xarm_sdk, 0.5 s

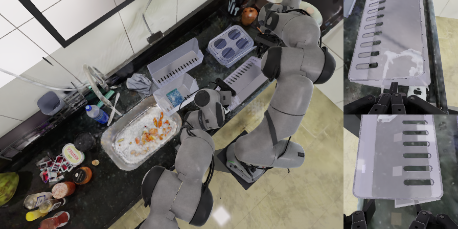R 301 -788 58, -34 41 -85, 93 0 -37, 66. L 289 -442 65, -10 -53 -84, -99 -3 14, 0. Camera 213 -3 1122, 18 -15 -97, -64 -77 0
right.set_servo_cartesian([301.5, -787.9, 58.0, -156.3, -22.4, 80.6])
right.set_gripper_position(634)
left.set_servo_cartesian([289.5, -441.6, 64.6, 170.6, -31.3, -83.5])
left.set_gripper_position(0)

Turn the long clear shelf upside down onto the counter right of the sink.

right.set_servo_cartesian([299.1, -797.9, 55.6, -155.1, -22.5, 80.5])
right.set_gripper_position(635)
left.set_servo_cartesian([298.4, -434.5, 69.8, 171.2, -31.9, -84.8])
